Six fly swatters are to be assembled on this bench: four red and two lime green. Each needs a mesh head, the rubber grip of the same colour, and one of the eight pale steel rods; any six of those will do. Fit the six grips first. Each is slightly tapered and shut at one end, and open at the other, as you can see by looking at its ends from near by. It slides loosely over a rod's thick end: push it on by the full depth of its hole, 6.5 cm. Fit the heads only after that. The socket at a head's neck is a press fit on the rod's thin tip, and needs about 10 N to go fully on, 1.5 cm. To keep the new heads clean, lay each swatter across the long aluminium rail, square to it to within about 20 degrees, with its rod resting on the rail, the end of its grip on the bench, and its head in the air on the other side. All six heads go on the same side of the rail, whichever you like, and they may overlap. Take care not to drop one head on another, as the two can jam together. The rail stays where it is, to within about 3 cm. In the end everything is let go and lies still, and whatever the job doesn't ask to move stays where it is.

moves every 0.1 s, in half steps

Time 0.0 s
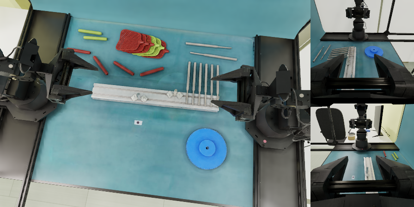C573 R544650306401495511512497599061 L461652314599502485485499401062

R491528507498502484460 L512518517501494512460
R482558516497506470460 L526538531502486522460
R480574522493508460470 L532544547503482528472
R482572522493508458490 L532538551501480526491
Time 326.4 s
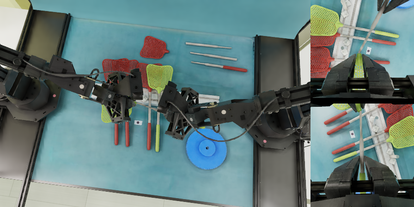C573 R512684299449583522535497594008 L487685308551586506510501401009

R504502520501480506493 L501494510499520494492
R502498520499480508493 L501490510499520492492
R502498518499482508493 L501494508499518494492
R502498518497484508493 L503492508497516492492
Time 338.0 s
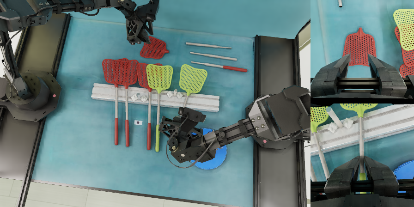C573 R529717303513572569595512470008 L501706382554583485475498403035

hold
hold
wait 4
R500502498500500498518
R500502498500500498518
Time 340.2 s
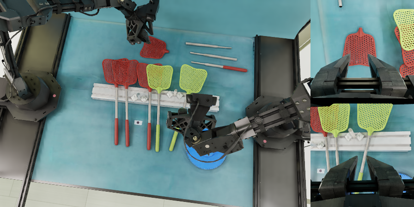C573 R531695306493575565599511498019 L501706382554583485475498403035

R528474551500474498500
R532488555500476498500
R539494560501466494500
R530496549500474496500
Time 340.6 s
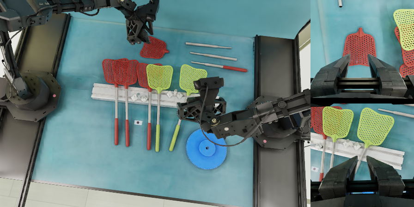C573 R537692315483577562598509516019 L501706382554583485475498403035

R532498555500474496500
R537502560502466496500
R530502549502476498500
R532504553502474496500
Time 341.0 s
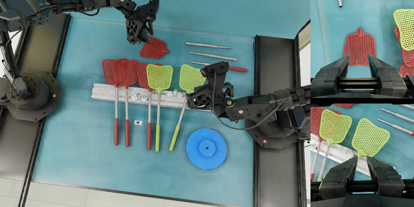C573 R542692324474577558594507533019 L501706382554583485475498403035

R539506558501464494500
R530504549500476496500
R534504550500476496500
R538508552501466494500
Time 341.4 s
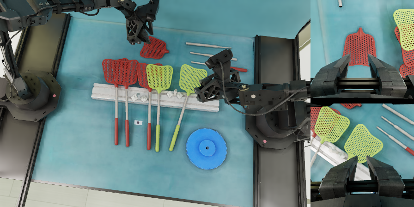C573 R547692332465578552585503552019 L501706382554583485475498403035

R531506545500478498500
R534506548498478498500
R536510550499466494500
R530506547498480498500
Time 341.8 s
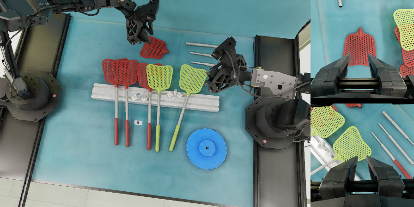C573 R554692341459580545573499568019 L501706382554583485475498403035

R532506549496482502500
R529508543496472498500
R527506545496482502500
R516504530495500507500
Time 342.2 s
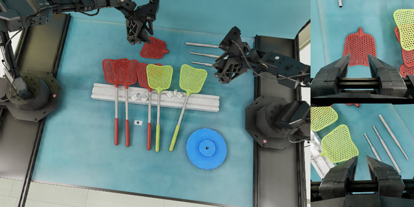C573 R559692348454581537561498579019 L501706382554583485475498403035

R514510533496488504500
R528518551500470500500
R528514549496486502500
R522522550494488505500
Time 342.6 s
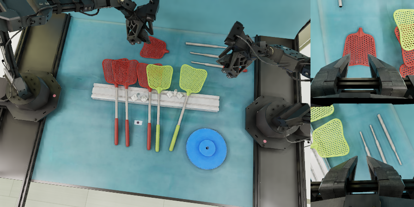C573 R563696353450581529547497588019 L501706382554583485475498403035

R517538546500472502500
R517532540498482502500
R512536533498486504500
R502546522500478502500
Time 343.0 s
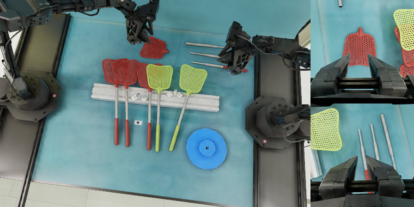C573 R566702357446581521529495595019 L501706382554583485475498403035

R504546520500480502500
R504542516498490502500
R502536514498494502500
R499532510498496502500
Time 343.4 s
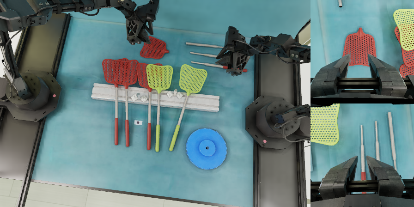C573 R566710359443581515518495598019 L501706382554583485475498403035

R501526510498498502500
R501522508
R501520506498500500500
R503520506
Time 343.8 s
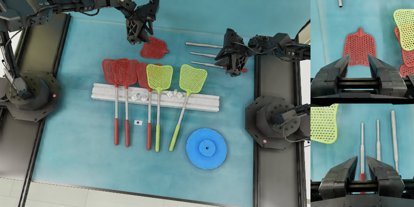C573 R566713359443581513515495599019 L501706382554583485475498403035

R503520506500500500500
R503518506500500500500
R502514504
R504510504
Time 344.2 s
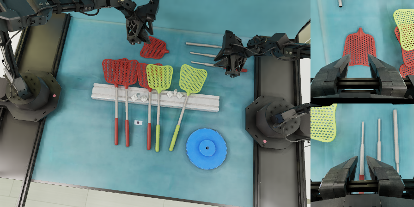C573 R566715359443581513513494599019 L501706382554583485475498403035

R504506504
R504506502
R504504502
R504504502
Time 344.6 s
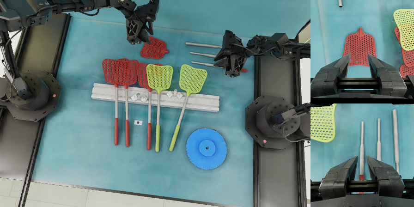C573 R566715360443581513514494599019 L501706382554583485475498403035

R504504502
R502504500
hold
hold
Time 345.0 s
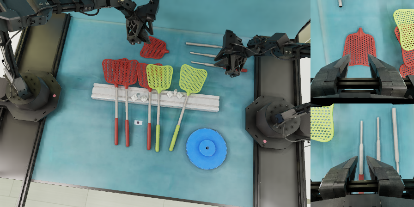C573 R566716360443581513515494599019 L501706382554583485475498403035

hold
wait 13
R504506500498502500500 L519508494500502500485
R506510497496502500500 L537516492500502498485
R510514497496504498500 L553520484502504498491
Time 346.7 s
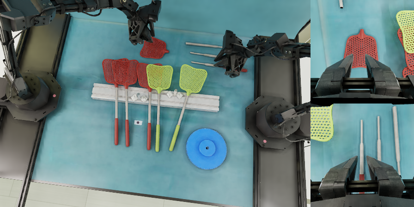C573 R567717360443581513516496599019 L504708382554583485475498403021

R510514497496506498500 L562520479502504496500
R508514499496504498500 L564518477502504496500
R504514500496502498500 L560518481
R504516500494502499500 L556518481504504496500
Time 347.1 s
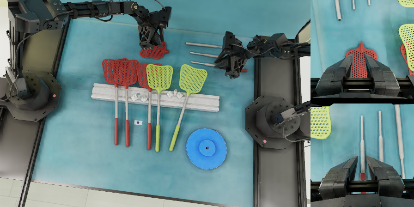C573 R568719359444582511518499598019 L513713380555582484474499403020

R502514500 L550520482504504496500
R500508504 L537512486
R500506504498500500500 L523514491
R501508506 L515518494
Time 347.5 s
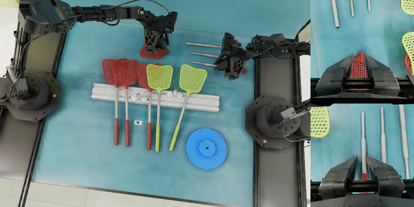C573 R568722358445583509518502598019 L518717378555582484473500404020

R501506506498500498500 L511520495500502500500
R501500508 L509514495
R499498508 L507512493500502502500
R499498508 L505510493
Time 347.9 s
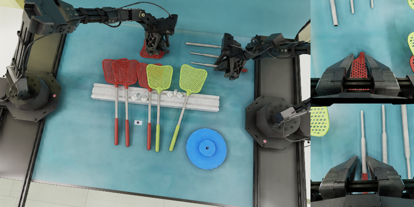C573 R568722358445583508518502598018 L518721378554582484473499404020

R499498508 L507506493
R499498508 L507508493500502500500
R499498506 L507508491
R501498506 L507502493
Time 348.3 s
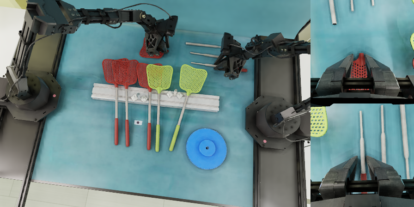C573 R568723359445583508518502598018 L518723378554583484474498403020

L505502493
L505500491
L505502491
L505502491
L503502492
L503502494
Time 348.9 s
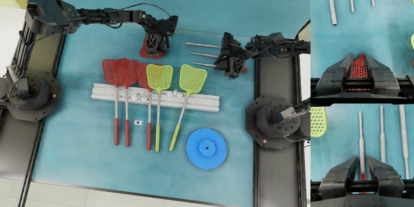C573 R568722359445583508518502598018 L519723378554582484474498404020

L503502494
L501500494
L501500494
L501502494
R498500500500500500482 L501500494500502502480
R498498500500500500482 L502500496500502502480
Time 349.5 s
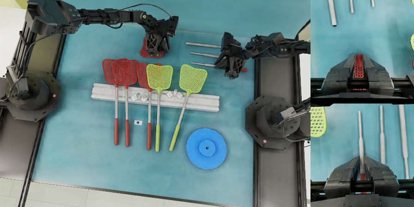C573 R568722359445583508518502598008 L519723378554583484473499404009

R498500500500498500493 L500500496498502500492
R498500500500498500493 L500500498498500500492
R498500498500500502493 L498500500500498500492
R513458494 L498458500
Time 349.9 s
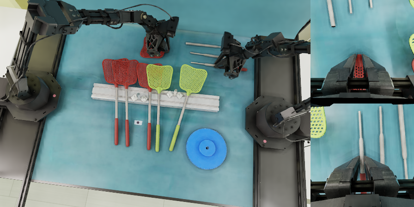C573 R568721359445583508518502598008 L519723378553583483473498404009

R527416493 L498416498
R533386490502502500493 L498376496502494498492
R531378488504504498493 L500350498504488496492
R504392465504504498493 L486358480505484493492
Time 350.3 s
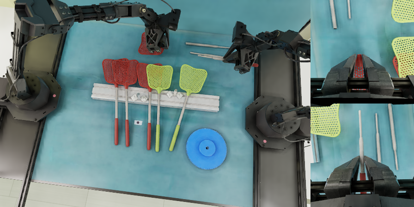C573 R572703357445583510522503597008 L518708375552584484478495403009

R480404446504506500493 L473374455506484495492
R457438437 L463414440506486495492
R444466434502500500493 L460444436506488495492
R444488434500502498493 L459464440504488498492
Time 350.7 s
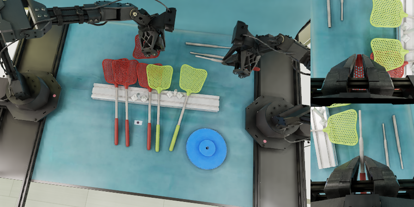C573 R565692347446583513526502596008 L512696363553584490486497401009

R446494436502504498493 L459470442504488498492
R446496436 L459472442504488498492
R445496440502502500493 L459474442504490496492
R445498440502502500493 L459476440504490498492
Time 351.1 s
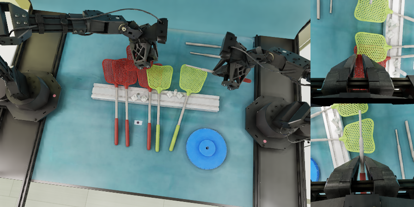C573 R555690336447583515530503595008 L505693352553585494492497400009

R445498440502502500493 L459476440504488498492
R443494440504502500493 L459478440504488498492
R441490440 L459480440504490498492
R437488443506500501493 L461480442504490498492
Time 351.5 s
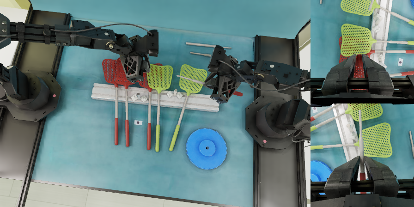C573 R547690325449584516535503594008 L498690339552585498500497400009

R435486445506500501493 L461482442504490498492
R433484445506500501493 L461482440504490498492
R433484443506500501493 L459486440504490498492
R435484443506500501493 L459486442506492497492
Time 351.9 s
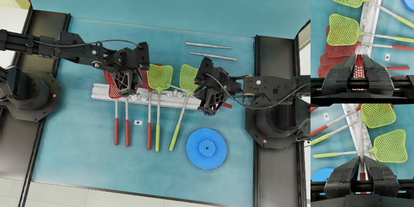C573 R537688315450584519538502592008 L491688327552585502508498400009

R435484443506500501493 L461486442506492499492
R433484441506500501493 L461488440504492500492
R435484443504500504493 L463490444504492500492
R453488461 L474494467504496500492
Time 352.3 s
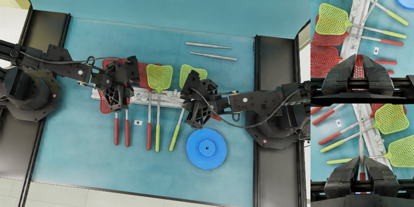C573 R527687305450584522540500591008 L485686315552585506513498401009

R459490473 L492496479504496500492
R457488477502500502493 L505494487504494500492
R457488477 L511496487
R463490478 L515494486
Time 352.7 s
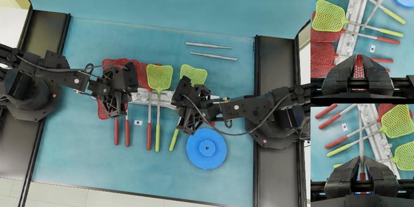C573 R521686301451584523541500591008 L484685312551586508516500401009

R468490482502500504493 L515494492502498500492
R472490487 L513496494
R474490487 L513496494502496498492
R476492487 L514496496
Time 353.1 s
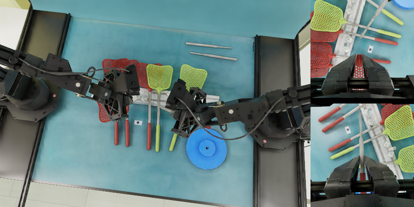C573 R518685300451584524543499590008 L485685310551586509518499402009

R481490490 L512496499
R485492494 L512496503
R487492495 L512496503
R488492497 L513498505
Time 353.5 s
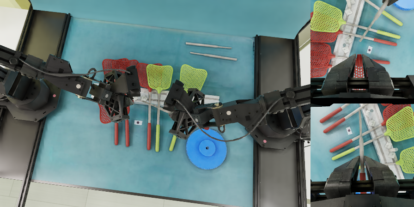C573 R516685299451584524542499591008 L485685309551586509518500402009

R488492497 L513498505
R489494495 L513498505
R489492495 L513496505
R488492497 L513496505
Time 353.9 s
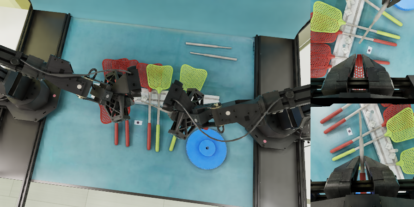C573 R516685299450583524542499591008 L486685309551586509518500402009

R490494497 L513496505
R494496497 L513498505
R494498497 L513498505
R494498497 L511498505
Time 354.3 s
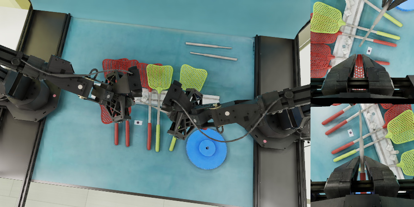C573 R515685299450583524542499591008 L486685309551586509518500402009

R494498499 L511498505
L511496505
L511498505
L509498505
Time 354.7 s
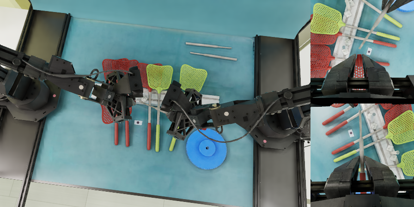C573 R514685298450583524542499591008 L487685309551586509518500402009

L504498504
L504498504
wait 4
R498498496498502500493
R494494497498506500493
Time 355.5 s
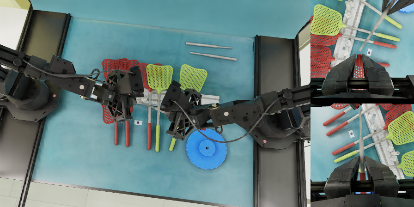C573 R514684298449583524542500591008 L488684309551585509518500402009

R494496499
R494498501
hold
hold
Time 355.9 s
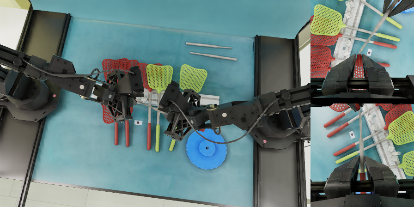C573 R513684298450583524543500590008 L488684309551585510518500402009

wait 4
R500500500502494500493
R500500500506488497493
R500500500510484497493
R500500500510484497493
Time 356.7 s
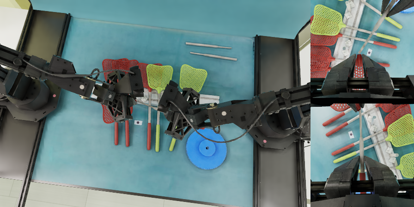C573 R513684299450583525539496592008 L488684309551585510518500402009

R498500496506488497493
R498500496502494500493
R500500498502492502493 L500500498500504500492
R500502500502488502493 L498502500500508500492
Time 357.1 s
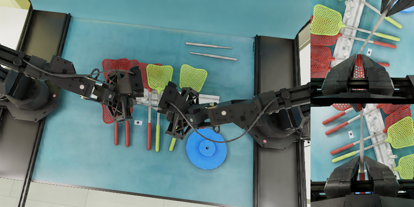C573 R512684299450583524536495593008 L488685309551585509517500401009

R503504508502482502493 L500500502500514498492
R504502514500480504493 L500498504500518496492
R504502518501480506493 L501496506499520494492
R504500518499480508493 L500494504499520494492
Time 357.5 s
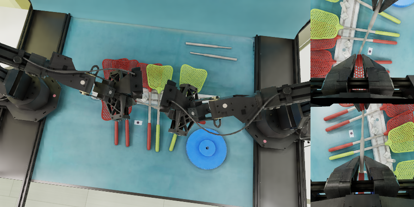C573 R513685301447583518525494597008 L488685309552585504505501400009

R502500516499482508493 L500494502499520494492
R502500516497484508493 L500492502497518494492
R501498510497488506493 L502492500497512494492
R501498510497490506493 L502492500497512494492
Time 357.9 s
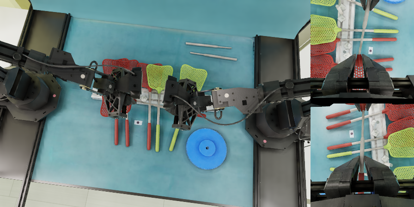C573 R513686303444582512516496599008 L488685310553585498494501400009

R501500510497490506493 L502492500497514494492
R499498510497494506493 L500492500497510494492
R499498506495498507493 L500494502497506494492
R500496502497500506493 L500492498497504494492
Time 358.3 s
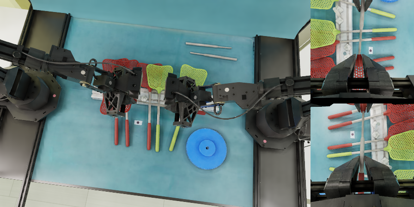C573 R513686305442581508513499599008 L488685310553584494488501401009

R500496502 L500494498
L500494498
R502498502 L500494498
R502498502 L500494498
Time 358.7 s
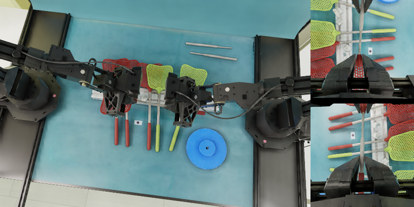C573 R513685305441580508513499599008 L488685310554584494488500401009

hold
hold
hold
hold
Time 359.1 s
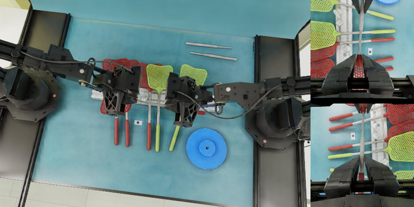C573 R513685305440579508513499599008 L488684310555583493488500401009

hold
R494498503 L504502498
R488496503 L510502497
R488494503 L512502497
R484494504 L516502496
R478490504 L522500496
